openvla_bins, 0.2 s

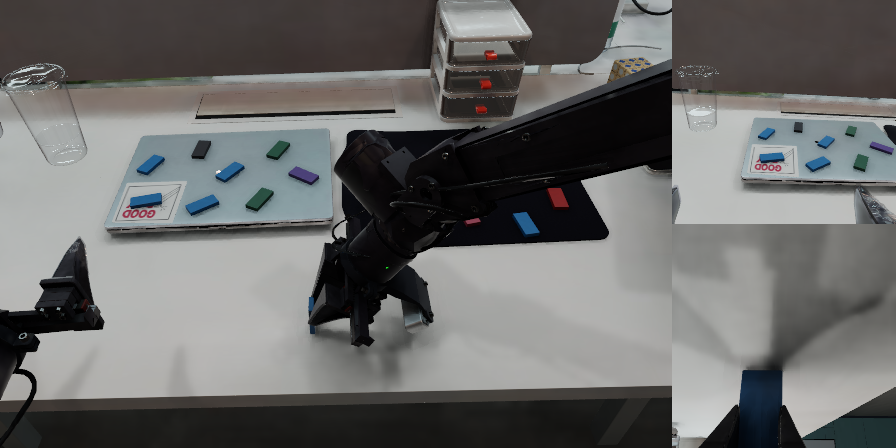R -22 100 613, -56 62 55, 2 68 -74, 20. L -276 29 480, -2 -69 72, 100 -8 -5, 86. Camera 520, -3 -74 -68

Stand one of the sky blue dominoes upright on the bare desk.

127 129 129 128 128 128 0 128 128 128 128 128 128 255
